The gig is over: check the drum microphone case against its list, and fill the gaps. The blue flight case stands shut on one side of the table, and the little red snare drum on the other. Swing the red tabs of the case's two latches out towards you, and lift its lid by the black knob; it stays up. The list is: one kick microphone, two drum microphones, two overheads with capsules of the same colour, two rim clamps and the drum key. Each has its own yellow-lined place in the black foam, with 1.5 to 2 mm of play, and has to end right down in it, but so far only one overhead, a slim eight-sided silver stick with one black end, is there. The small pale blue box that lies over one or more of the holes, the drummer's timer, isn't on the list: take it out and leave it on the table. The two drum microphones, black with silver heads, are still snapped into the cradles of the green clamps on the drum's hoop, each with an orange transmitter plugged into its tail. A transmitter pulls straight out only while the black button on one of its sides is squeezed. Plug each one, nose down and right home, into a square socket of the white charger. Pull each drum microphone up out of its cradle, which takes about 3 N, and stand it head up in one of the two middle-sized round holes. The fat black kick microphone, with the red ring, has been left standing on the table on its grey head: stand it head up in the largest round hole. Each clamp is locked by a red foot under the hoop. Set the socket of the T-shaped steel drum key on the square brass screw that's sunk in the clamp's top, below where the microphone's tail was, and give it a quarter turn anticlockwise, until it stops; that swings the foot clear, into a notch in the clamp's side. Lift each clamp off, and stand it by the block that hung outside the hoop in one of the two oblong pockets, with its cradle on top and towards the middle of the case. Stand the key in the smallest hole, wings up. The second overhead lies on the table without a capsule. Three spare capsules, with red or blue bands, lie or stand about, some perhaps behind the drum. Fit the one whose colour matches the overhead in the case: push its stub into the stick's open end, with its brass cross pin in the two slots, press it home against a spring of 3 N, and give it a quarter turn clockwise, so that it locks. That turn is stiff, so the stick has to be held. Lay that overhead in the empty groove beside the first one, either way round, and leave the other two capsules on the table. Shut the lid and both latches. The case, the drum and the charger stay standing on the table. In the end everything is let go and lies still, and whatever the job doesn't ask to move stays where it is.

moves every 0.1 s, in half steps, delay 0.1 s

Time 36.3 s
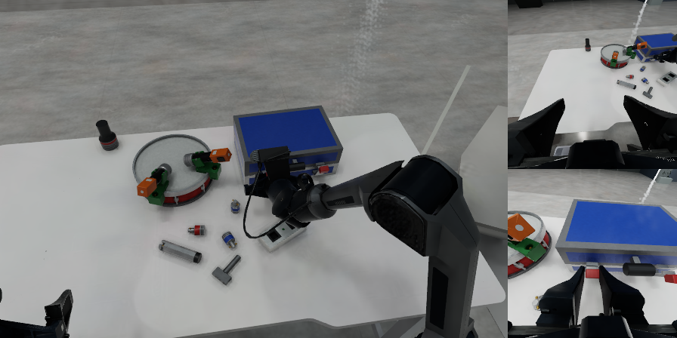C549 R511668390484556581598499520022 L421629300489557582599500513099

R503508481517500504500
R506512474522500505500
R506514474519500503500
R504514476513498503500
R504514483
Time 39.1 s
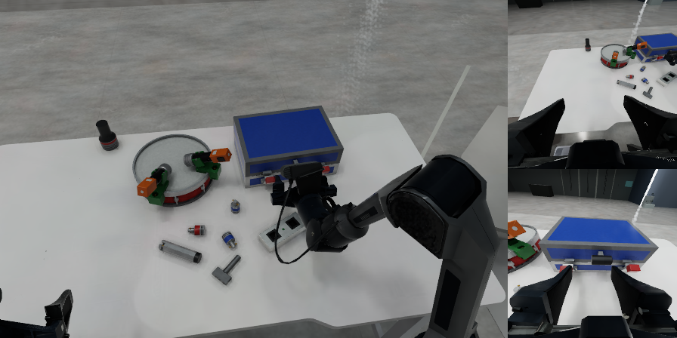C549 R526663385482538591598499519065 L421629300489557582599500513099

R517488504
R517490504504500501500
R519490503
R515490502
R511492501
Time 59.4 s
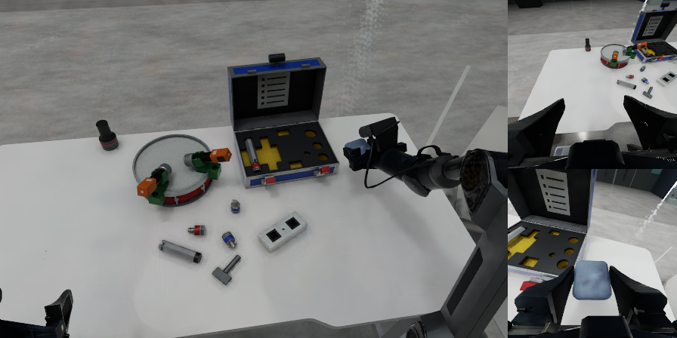C549 R569661407471550581593493537057 L421629300489557582599500513099

R553500482507496504490
R562510478506496507490
R545510482503496505490
R535522485500496508490
R530528488501498510490
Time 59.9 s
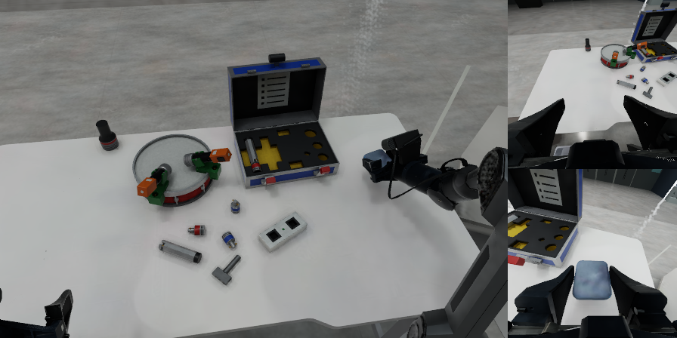C549 R581665402470551581592494538057 L421629300489557582599500513099

R530532488501498510490
R523520492502498508490
R514516498503496505490
R505514503505496505490
R503512505507496504490
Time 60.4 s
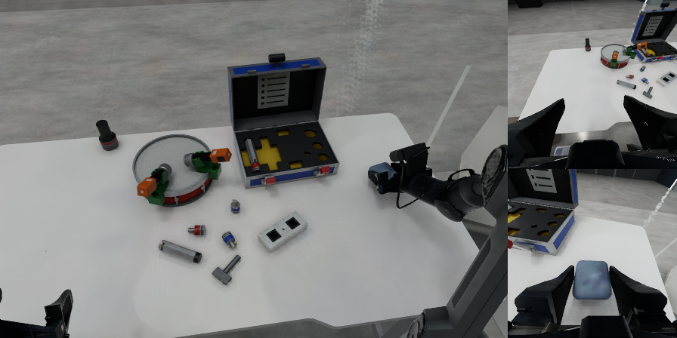C549 R585674399468553578593500538057 L421629300489557582599500513099

R504506507507498504490
R506496509509500504490
R507494511509500504490
R507496511509500502490
R505498511509500502490
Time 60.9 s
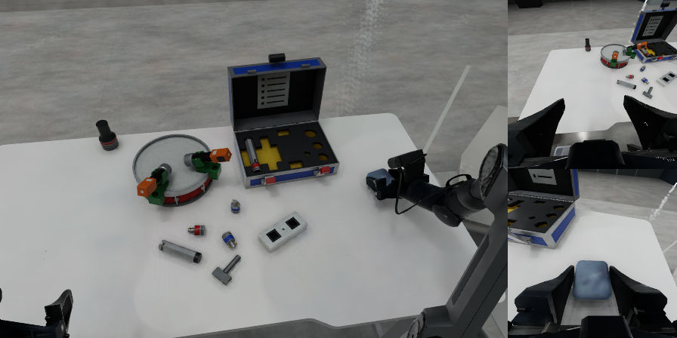C549 R585679398467554578592501539057 L421629300489557582599500513099

R505496511509500502490
R506498509507500502490
R506500507
R506500507
R506500507
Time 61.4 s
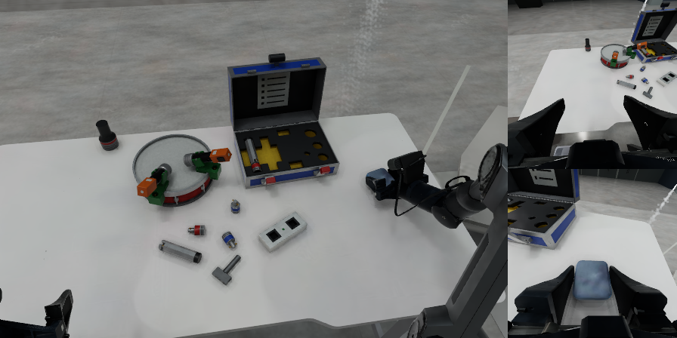C549 R585679399466552579592500539057 L421629300489557582599500513099

R506500507
R506500507
R506500507
R505500505
R505500503
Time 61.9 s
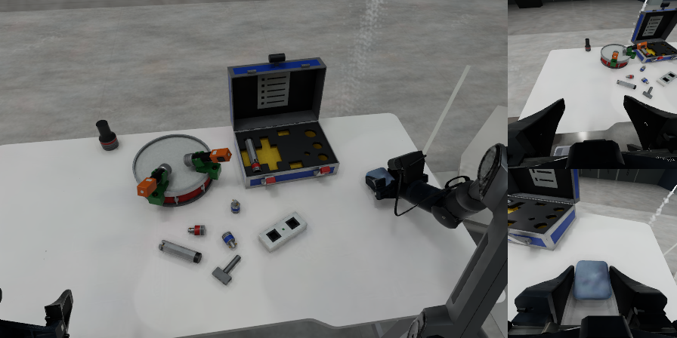C549 R585679400466551579592500540057 L421629300489557582599500513099

R504500501
R504500501
hold
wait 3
R502500500500500500520
R502500500500500500520
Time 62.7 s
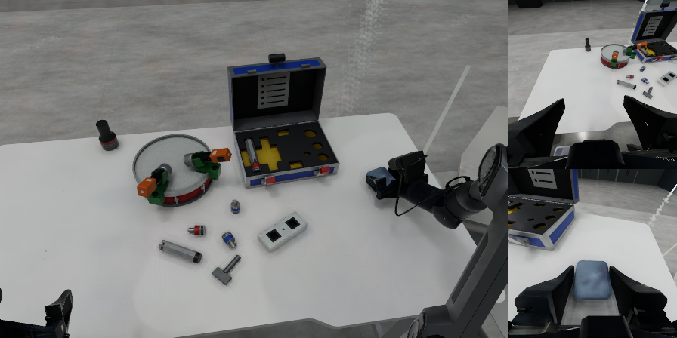C549 R586679400466550579592501539060 L421629300489557582599500513099

R500500500500500500516
R496492501
R494490501
R494490501
R494492501
R494492501
R494492501
R496494501
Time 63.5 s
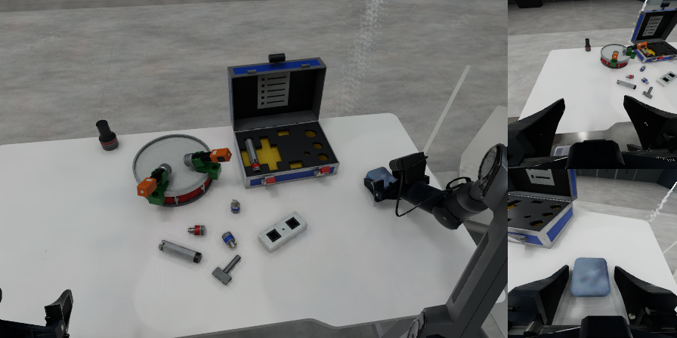C549 R586680399467551579592501538076 L421629300489557582599500513099

R496496501
hold
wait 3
R502496493
R505490488
R510480475
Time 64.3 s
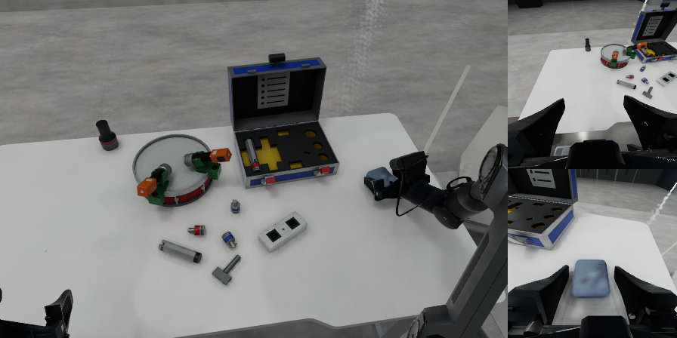C549 R586679399466550580592500539076 L421629300489557582599500513099

R515472463
R512466458499502494500
R506462457497504488500
R491462459494508477500
R484464461491512465500
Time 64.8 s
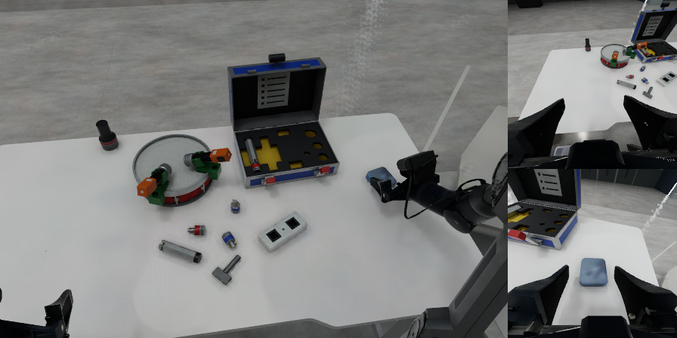C549 R587670392469551580592497538076 L421629300489557582599500513099

R471458458489514457500
R466452455489516455500
R461442446483516459500
R457436439480516464500
R451434430472514480500
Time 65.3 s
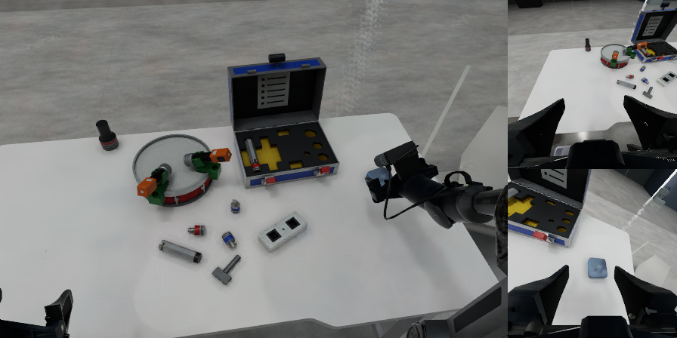C549 R577655383493562578590470532076 L421629300489557582599500513099

R445434423467512494500
R441436424462506512500
R438436427459500525500
R438444435461494533500
R442450443463490532500
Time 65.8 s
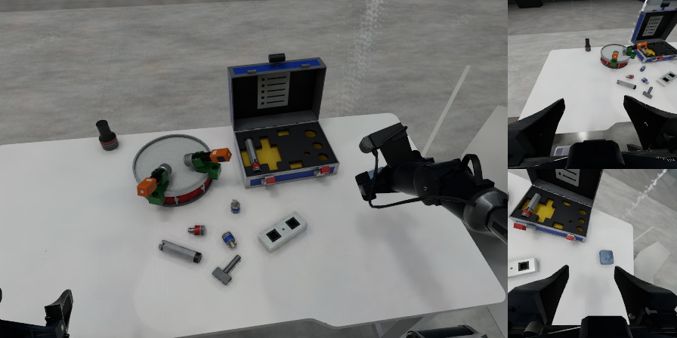C549 R566642370493576565593481532076 L421629300489557582599500513099

R456464458473488525500
R469474469480490520500
R485486483488494511500
R492492492493498506500
R497494497
